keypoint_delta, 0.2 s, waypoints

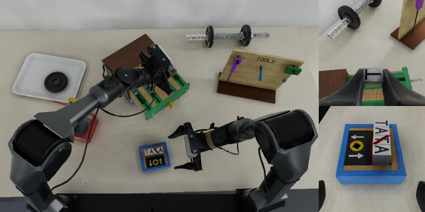R 61 829 171, -78 61 -14, -18 0 98, 104. L 40 686 418, 63 57 52, 57 11 -81, 22. Camera 865, 0 92 38, 100 -1 0

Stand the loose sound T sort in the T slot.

R499498501498493493492492501 L499509520500492505509499489
